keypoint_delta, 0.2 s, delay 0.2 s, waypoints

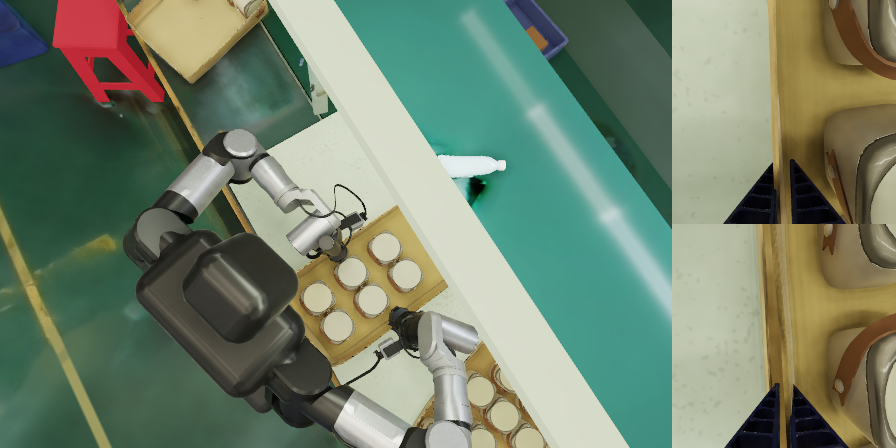R 157 1269 -65, -36 93 -6, -54 -16 82, 9. L 2 1276 157, 22 97 -2, 56 -15 -82, 11. Camera 1404, 0 98 18, 100 0 0

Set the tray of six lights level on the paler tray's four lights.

R501502498495498506505501491 L503497499494501509507498491
